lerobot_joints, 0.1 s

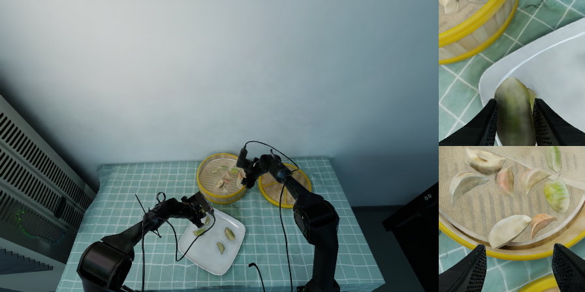R joints 15 115 -92 17 49 -62, 451 -113 122, 30 32 -90, 91 -38 17, 54. L joints -24 92 -49 -41 27 68, 305 89 95, 32 -42 -85, -85 -52 -6, 29. Camera -80 -1 950, 66 0 -75, -3 -100 -3
{"right_j1.pos": 14.8, "right_j2.pos": 115.0, "right_j3.pos": -91.7, "right_j4.pos": 16.8, "right_j5.pos": 48.6, "right_j6.pos": -62.4, "right_grip.pos": 55, "left_j1.pos": -23.8, "left_j2.pos": 91.7, "left_j3.pos": -49.1, "left_j4.pos": -40.9, "left_j5.pos": 27.3, "left_j6.pos": 67.6, "left_grip.pos": 29}

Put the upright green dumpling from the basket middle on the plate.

{"right_j1.pos": 13.1, "right_j2.pos": 129.8, "right_j3.pos": -116.9, "right_j4.pos": 17.8, "right_j5.pos": 59.7, "right_j6.pos": -67.3, "right_grip.pos": 56, "left_j1.pos": -28.8, "left_j2.pos": 89.9, "left_j3.pos": -43.7, "left_j4.pos": -50.4, "left_j5.pos": 26.5, "left_j6.pos": 81.8, "left_grip.pos": 24}
